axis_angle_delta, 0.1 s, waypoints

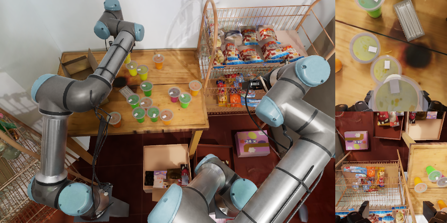R 371 -385 408, 47 1 -88, -1 100 1, 88. L 810 212 171, 0 0 -100, -32 95 0, 75. Camera -91 -28 1066, 48 -1 -88, -2 -100 0

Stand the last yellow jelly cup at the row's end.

left position: 2.3 4.0 -0.6; rotation: 0.00 0.01 1.00 6.3; gripper: 3.5
